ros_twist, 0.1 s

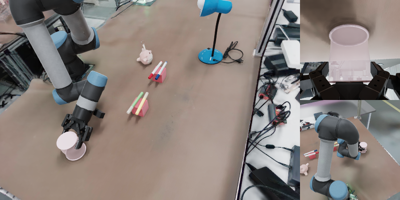R 356 -413 77, -15 -80 -58, 98 -18 0, 80. Camera 882 -603 762, -34 56 -76, 90 42 -11

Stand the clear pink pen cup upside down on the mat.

twist: {linear: {x: 0.000, y: 0.000, z: 0.000}, angular: {x: 0.00, y: 0.00, z: 0.00}}
gripper: {position: 0.085}
